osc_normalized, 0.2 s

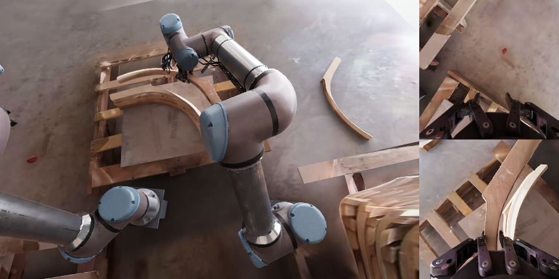R 618 166 339, 9 -5 -99, -90 42 -10, 36. L 292 881 425, 5 3 -100, 66 75 6, 67. Camera -15 -36 1079, 38 8 -92, 10 -99 -5

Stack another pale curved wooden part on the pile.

[-0.010, 0.011, -0.003, 0.000, 0.000, 0.000, 0.99, 0.000, 0.000, 0.000, 0.000, 0.000, 0.000, -0.51]
